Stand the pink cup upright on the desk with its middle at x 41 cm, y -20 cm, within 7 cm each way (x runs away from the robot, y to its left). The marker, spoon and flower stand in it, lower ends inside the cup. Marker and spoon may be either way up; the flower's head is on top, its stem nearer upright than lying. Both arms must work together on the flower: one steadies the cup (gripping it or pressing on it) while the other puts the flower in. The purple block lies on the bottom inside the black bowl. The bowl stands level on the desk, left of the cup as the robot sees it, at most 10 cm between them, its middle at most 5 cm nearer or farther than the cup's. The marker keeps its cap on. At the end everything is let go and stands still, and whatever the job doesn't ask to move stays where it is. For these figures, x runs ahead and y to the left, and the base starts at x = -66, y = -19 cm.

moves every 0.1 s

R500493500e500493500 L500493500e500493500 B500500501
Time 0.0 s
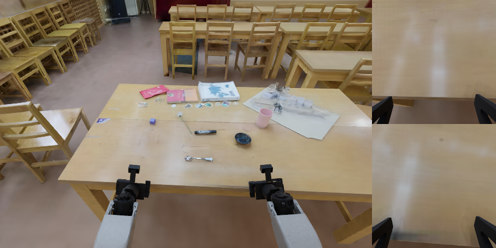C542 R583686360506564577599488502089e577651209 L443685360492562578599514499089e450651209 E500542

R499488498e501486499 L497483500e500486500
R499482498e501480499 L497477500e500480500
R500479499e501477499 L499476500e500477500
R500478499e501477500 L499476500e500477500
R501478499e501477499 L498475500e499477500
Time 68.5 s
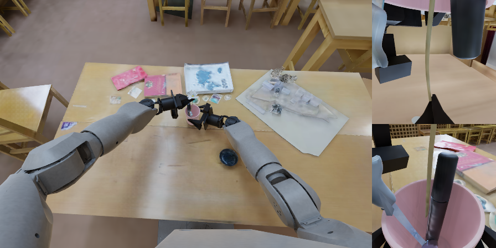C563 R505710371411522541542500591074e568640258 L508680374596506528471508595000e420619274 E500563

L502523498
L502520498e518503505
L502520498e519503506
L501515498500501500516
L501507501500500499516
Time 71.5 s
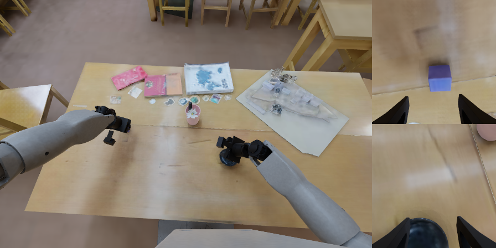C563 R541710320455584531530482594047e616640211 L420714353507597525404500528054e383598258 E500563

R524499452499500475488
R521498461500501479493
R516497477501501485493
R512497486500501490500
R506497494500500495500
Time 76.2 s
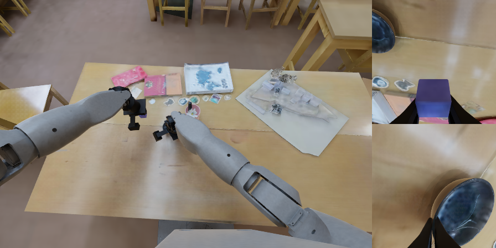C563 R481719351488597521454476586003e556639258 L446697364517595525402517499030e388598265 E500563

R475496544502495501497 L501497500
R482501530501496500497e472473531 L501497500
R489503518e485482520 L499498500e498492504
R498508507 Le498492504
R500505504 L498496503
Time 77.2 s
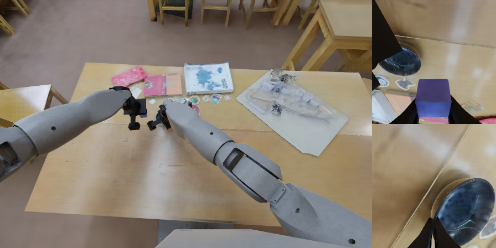C563 R473719364486596523451473583003e543629270 L446696365517595525402517499030e388597266 E500563

R503502498
R503502498 L500498501
R503502498 L500498501
R503502498
R503502498
R502502498
R502502498499501500519
R503502498499501500519
R502501499500500500516
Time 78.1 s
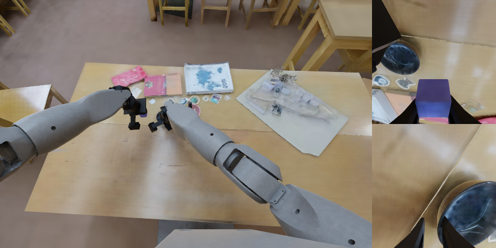C563 R475722362487597521451475583020e543629270 L446696365517595525402517499030e388597266 E500563

R498495503
R498493505
R498494504
R499496503
R500492500
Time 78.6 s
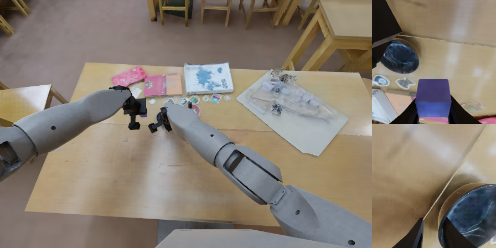C563 R474722361486597521451475583021e544630269 L446696365517595525402517499030e388597266 E500563

R501488498
R505479490
R509475482
R516476464500500500511 L505502502500500501490
R521481450499500499511e555522472 L511506503500500503490
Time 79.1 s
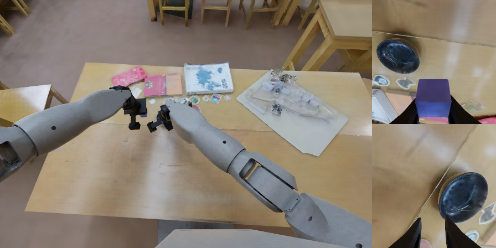C563 R476709354486596523451473583028e557636264 L447696365516595525401517499030e389597267 E500563

R529485440499500499520e562521466 L528515507500500505490
R536485439500501500515e564518463 L540523511500501507490
R545486446500501500528e564513462 L550529513500501507490
R536493465500500499522e545506474 L537518507500501504490
R539493470500500499512e544502476 L535519508500501504490
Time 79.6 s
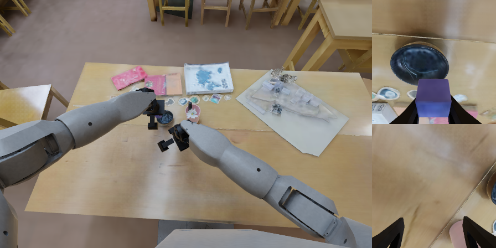C563 R492704331486597521451475583064e582643249 L464706370507596526400507500030e404605276 E500563

R528495481 L515513505500500504490e521504512
R528489480501500501518 L513520507500499505490
R540490480500501500518 L519526504499500504490
R534488481500501500517 L515527506
R529497485499501499508 L512525501
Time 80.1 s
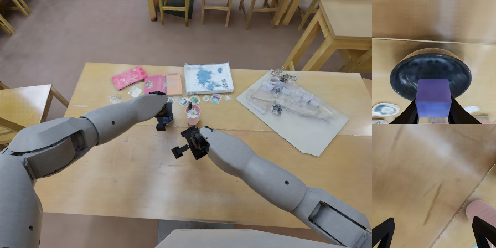C563 R508699323486596523451473583086e598642242 L470716374500597526400501499030e416609281 E500563

R514501491499500499505 L504520498
R502498495 L497519496
R497497499 L497512497
R497498499 L498507500
R498498499 L502503500500500500514
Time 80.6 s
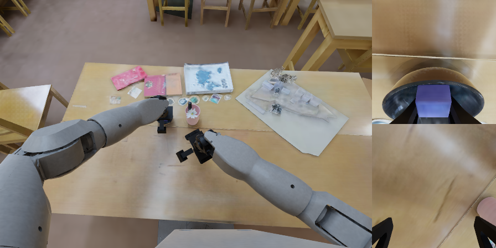C563 R510700320487597522451475583088e601642240 L469723373500597526400500499030e420612281 E500563

R498498499 L502501499500500500513
R498498500 L501500499500500500511
R499498500
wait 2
L499496498
L499492497
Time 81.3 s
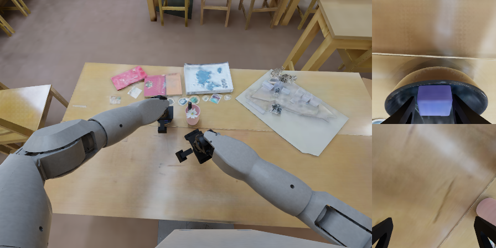C563 R510700320487597522451475583088e601642240 L470723373500597526400500499041e421612281 E500563

L498482494
L494473492
L485464489500500499514
L475459488500500500514
L462456487500500500525
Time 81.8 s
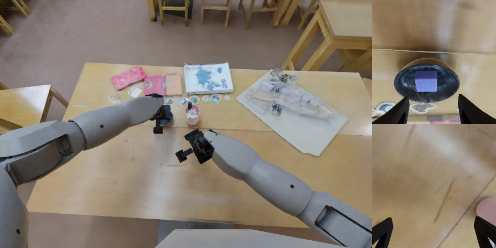C563 R510700320487597522451475583088e601642240 L465710367501597525400501500058e406606276 E500563

L454457487500500500518
L455463487500500500523e457478477
L459468488500500501514e464480478
L473478490500500500513
L485488489499500500506
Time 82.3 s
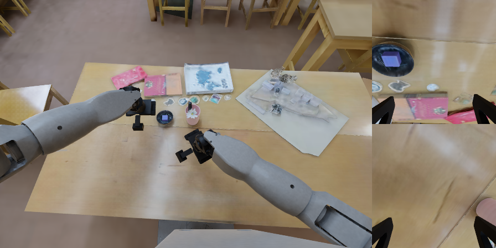C563 R510700320487597522451475583088e601642240 L447694363500596527400500498087e390597268 E500563

L495494493
L500497497
L501498498
L502498498
L502498499
L502498499
L501498499
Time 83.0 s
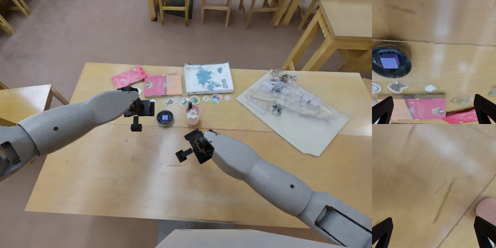C563 R510700320487597522451475583088e601642240 L446694362500597526400501499088e388596267 E500563

L501498499
L501498499
hold
hold
hold
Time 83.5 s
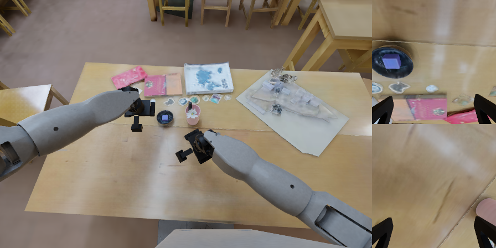C563 R510700320487597522451475583088e601642240 L447693362501597526400501499088e388596267 E500563

hold
hold
hold
hold
hold
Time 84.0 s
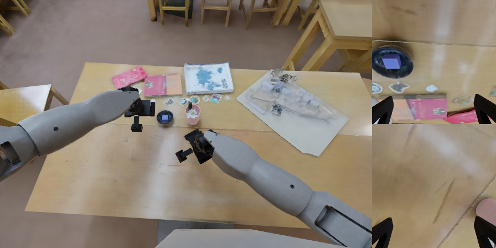C563 R510700320487597522451475583088e601642240 L447693362501597526400501499088e388596267 E500563

hold
hold
hold
hold
hold
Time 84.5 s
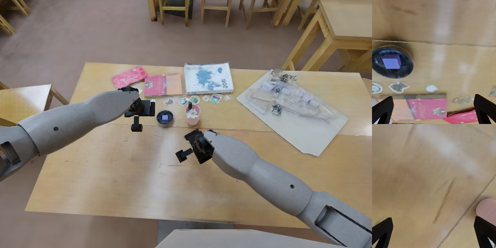C563 R510700320487597522451475583088e601642240 L447693362501597526400501499088e388596267 E500563

done
